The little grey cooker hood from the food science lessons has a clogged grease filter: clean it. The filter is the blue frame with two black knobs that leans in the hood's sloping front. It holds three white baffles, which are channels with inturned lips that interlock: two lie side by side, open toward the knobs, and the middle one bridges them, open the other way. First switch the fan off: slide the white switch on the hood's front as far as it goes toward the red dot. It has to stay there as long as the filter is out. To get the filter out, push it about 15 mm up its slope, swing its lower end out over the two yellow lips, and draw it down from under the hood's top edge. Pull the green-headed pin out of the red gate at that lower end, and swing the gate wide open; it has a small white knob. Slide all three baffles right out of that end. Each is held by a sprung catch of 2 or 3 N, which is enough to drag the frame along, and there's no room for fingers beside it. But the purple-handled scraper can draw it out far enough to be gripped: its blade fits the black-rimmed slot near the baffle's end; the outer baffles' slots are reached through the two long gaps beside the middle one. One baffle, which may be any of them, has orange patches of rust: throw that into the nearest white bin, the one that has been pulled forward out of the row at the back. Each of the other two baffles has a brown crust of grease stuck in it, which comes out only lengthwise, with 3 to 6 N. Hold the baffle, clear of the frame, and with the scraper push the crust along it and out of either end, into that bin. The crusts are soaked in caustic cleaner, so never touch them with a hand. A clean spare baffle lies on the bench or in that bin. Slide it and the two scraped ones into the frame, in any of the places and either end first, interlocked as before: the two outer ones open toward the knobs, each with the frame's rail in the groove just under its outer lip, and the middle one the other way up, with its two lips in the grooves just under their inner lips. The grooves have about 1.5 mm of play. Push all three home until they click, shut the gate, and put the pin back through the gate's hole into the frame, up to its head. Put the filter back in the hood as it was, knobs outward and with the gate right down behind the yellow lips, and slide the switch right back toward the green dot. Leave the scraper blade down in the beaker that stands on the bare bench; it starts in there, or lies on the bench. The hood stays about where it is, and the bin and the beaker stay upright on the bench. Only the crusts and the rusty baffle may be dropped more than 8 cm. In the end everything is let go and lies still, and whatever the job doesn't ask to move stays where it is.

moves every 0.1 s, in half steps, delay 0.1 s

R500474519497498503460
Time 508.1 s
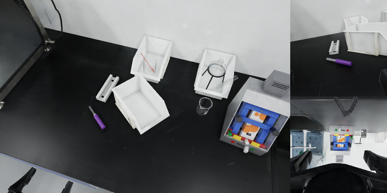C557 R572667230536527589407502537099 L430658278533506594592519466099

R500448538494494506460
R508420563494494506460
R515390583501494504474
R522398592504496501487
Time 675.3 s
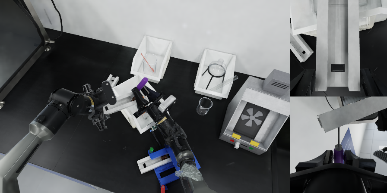C557 R494639350439460568439469427018 L462656334523590538539528412047

R559506525
R539506515
R517504507
R525476500
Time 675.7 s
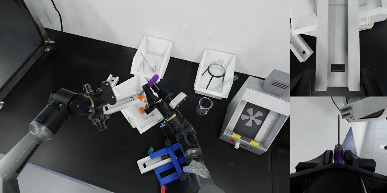C557 R502640353439459568438470427018 L463656334523590538539528412047

R544450500
R544452500
R534464501
R520482502
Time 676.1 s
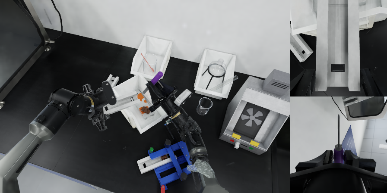C557 R506635353439459568439470427018 L462656334522590538539527412047

R509494501
R509494501
R509494501
R509496503
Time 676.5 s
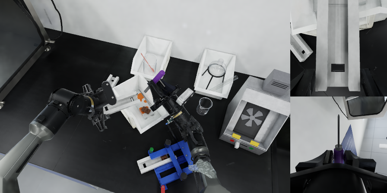C557 R507634353439459568439470427018 L462656334522590538539527412047

R508500504
R505502503
hold
hold
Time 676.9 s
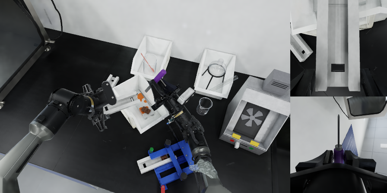C557 R508634353439459568439469427018 L462656334522590538539527412047

hold
hold
R518510492495512491490 L489502485497486497490
R535520484492522482490 L477502468492472496490
R551528468491530473490 L468502456490460495490
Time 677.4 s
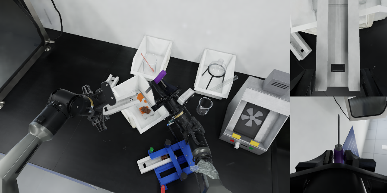C557 R509636352441465572435469431018 L461657332521590537545525414047

R559532457492532471490 L466500454489456493490
R556536446492528471490 L470504453490458495490
R551540439493524473490 L471506457492460496490
R539536445492518477490 L476506466493468498490
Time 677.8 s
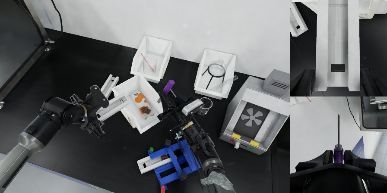C557 R519641343448480583420477445018 L455656324515592537565519427047

R532536443493516479490 L477508468495472497490
R530538439493514479490 L477510468496472499490
R531544435493514479490 L477512468494472500490
R528548432492512477490 L475512468496470499490
